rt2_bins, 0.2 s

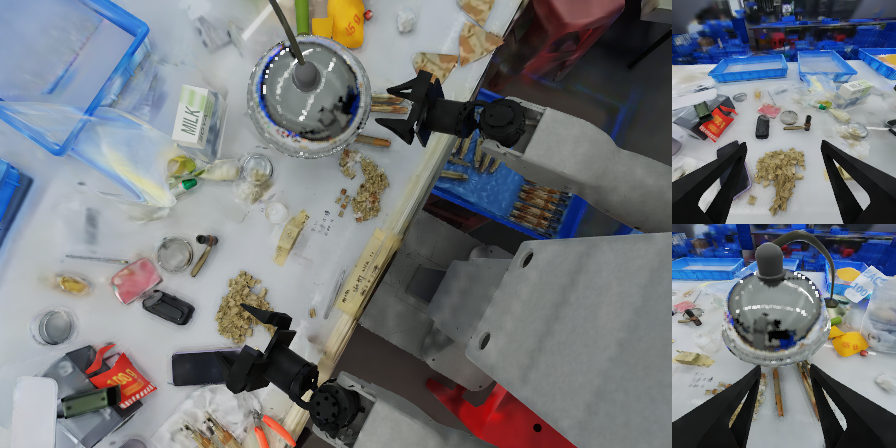R 411 -235 193, 89 12 -44, 13 -99 1, 58. L 447 258 230, 93 2 -35, 2 -100 -3, 89. Camera 358 54 868, 4 -7 -100, -87 -49 0

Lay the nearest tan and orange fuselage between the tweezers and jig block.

0 120 128 114 127 135 134 129 128 128 128 128 128 128 4
